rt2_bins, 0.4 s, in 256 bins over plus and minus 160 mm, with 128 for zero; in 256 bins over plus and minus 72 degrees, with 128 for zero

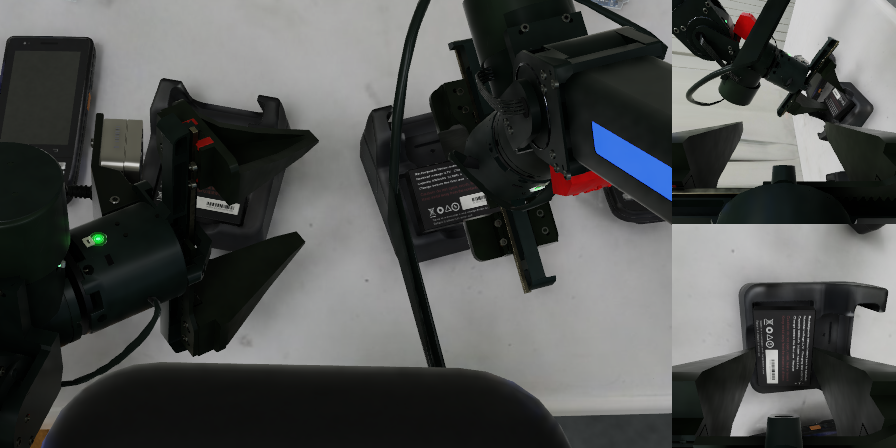R 482 -76 57, 31 21 -93, 89 27 36, 46. L 387 40 197, 55 -80 -22, -24 11 -97, 83. Camera -9 4 849, 50 1 -87, 2 -100 0

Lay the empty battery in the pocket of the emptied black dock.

0 129 128 127 123 132 127 253 128 128 128 128 128 128 0
